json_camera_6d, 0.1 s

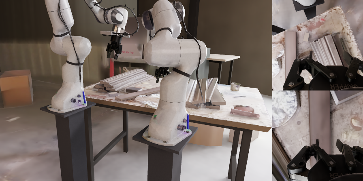R 178 -58 1566, -25 96 10, -62 -24 75, 55. L -170 -221 1471, -23 97 8, -65 -22 73, 88. Camera 425, 1 -96 -27
{"right": {"position": [0.178, -0.058, 1.566], "rotation": [-0.743, -0.126, -0.658, -0.621, -0.239, 0.747], "gripper": 0.055}, "left": {"position": [-0.170, -0.221, 1.471], "rotation": [-0.726, -0.115, -0.678, -0.648, -0.215, 0.730], "gripper": 0.088}}

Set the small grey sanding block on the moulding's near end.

{"right": {"position": [0.172, -0.064, 1.547], "rotation": [-0.758, -0.101, -0.644, -0.615, -0.219, 0.758], "gripper": 0.056}, "left": {"position": [-0.198, -0.248, 1.492], "rotation": [-0.729, -0.128, -0.672, -0.641, -0.218, 0.736], "gripper": 0.088}}
